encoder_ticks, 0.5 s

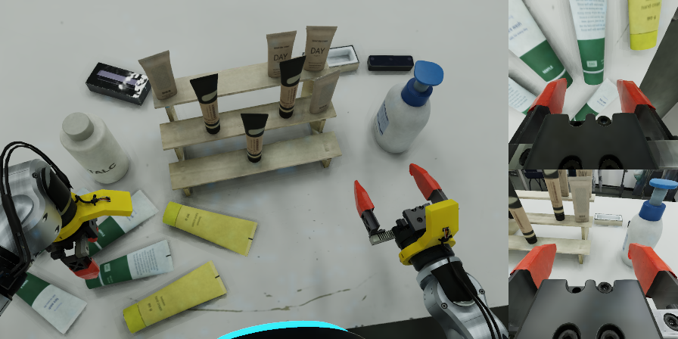R joints 15 -27 -20 -53 43 41 -2, 270 -188 140, 97 17 -16, 17 -98 2, 79. L joints -90 81 -88 -2 -17 37 -91, 233 237 74, -25 -5 -97, -95 -18 26, 56. Camera 83 20 639, 41 -5 -91, -12 -99 0
2213,1740,1820,1439,2536,2517,2027,79,1026,2968,1051,2024,1858,2472,1014,56

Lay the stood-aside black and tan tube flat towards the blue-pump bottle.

2025,1475,2228,1373,2721,2352,1439,61,878,2884,854,2275,1781,2288,1003,55
